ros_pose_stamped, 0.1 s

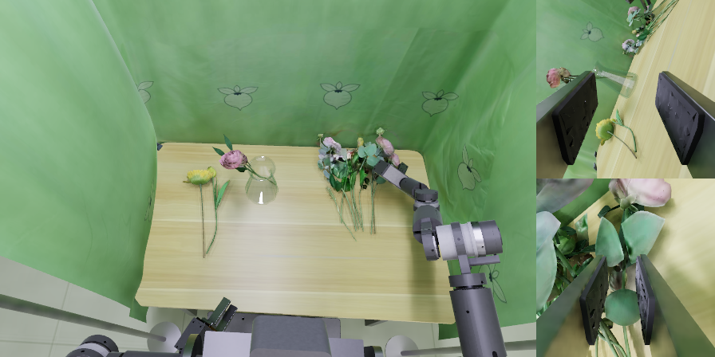R 645 -352 63, 60 8 -80, -38 -85 -37, 18. L 173 140 126, 88 -47 -7, -26 -36 -90, 39. Camera 39 35 1246, 43 1 -90, 5 -100 1
right_pose: {position: {x: 0.6454, y: -0.3518, z: 0.0633}, orientation: {x: -0.916, y: 0.246, z: -0.294, w: 0.121}}
right_gripper: {position: 0.0181}
left_pose: {position: {x: 0.1735, y: 0.1395, z: 0.1255}, orientation: {x: -0.508, y: 0.526, z: -0.648, w: 0.212}}
left_gripper: {position: 0.0388}

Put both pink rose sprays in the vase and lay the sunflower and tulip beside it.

right_pose: {position: {x: 0.6528, y: -0.3517, z: 0.0528}, orientation: {x: -0.917, y: 0.245, z: -0.293, w: 0.118}}
right_gripper: {position: 0.0170}
left_pose: {position: {x: 0.1738, y: 0.1396, z: 0.1254}, orientation: {x: -0.508, y: 0.526, z: -0.648, w: 0.213}}
